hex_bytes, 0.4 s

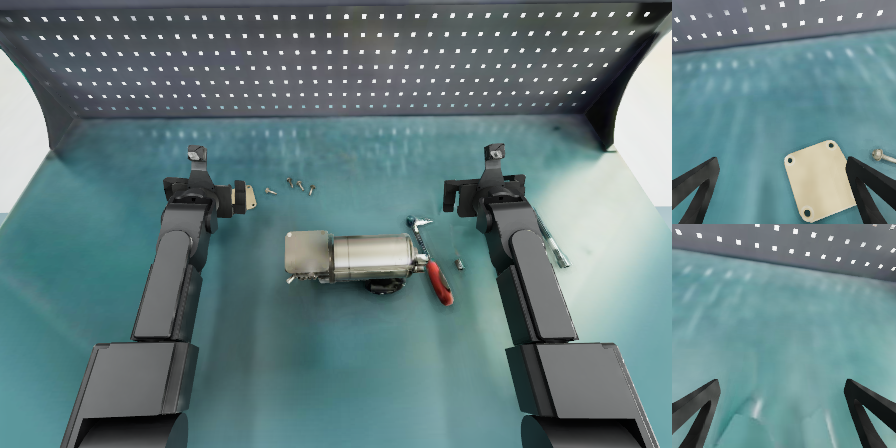R 289 503 395, 8 52 85, 99 -14 -1, 99. L -261 507 395, -12 52 84, 99 15 5, 99. Base. Camera 578, 0 86 51, 100 0 0

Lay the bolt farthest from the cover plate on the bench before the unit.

80080080080080080001180080080080080080002B8FB7EB806
